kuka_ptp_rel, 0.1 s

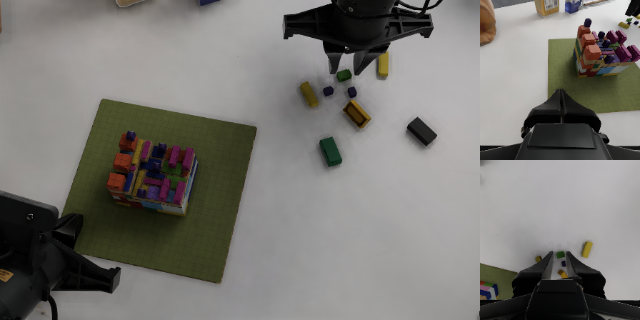R joints 24 121 -77 5 53 18, 379 -221 27, -3 8 -100, -23 -97 -7, 23. L joints -32 103 -15 1 -43 2, 272 132 13, 62 -40 -68, -54 -84 0, 0. Camera 8 -3 688, 39 -9 -92, -27 -96 -2

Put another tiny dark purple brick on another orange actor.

R: PTP_REL {A1 -0.49, A2 -0.17, A3 -0.02, A4 1.32, A5 0.54, A6 2.52}
R: GRIP(22.4)
L: PTP_REL {A1 -0.10, A2 0.00, A3 0.02, A4 -0.11, A5 -0.01, A6 0.02}
